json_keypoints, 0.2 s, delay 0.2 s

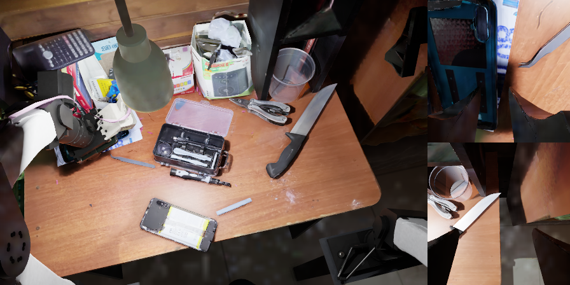R 276 -360 300, 82 -1 -57, -2 -100 -1, 87. L 354 263 21, 21 -26 -94, -95 -26 -14, 33. Camera -23 57 762, 40 -9 -91, -22 -98 0
{"right": {"points": [177.0, -358.2, 367.7, 277.1, -306.2, 300.5, 274.4, -413.1, 298.9]}, "left": {"points": [328.5, 294.9, 133.4, 328.9, 256.4, 16.8, 379.1, 270.2, 24.2]}}

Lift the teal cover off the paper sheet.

{"right": {"points": [176.9, -358.2, 367.6, 277.1, -306.2, 300.5, 274.4, -413.1, 298.9]}, "left": {"points": [327.5, 294.9, 131.8, 329.2, 257.1, 15.4, 375.1, 269.6, 21.9]}}
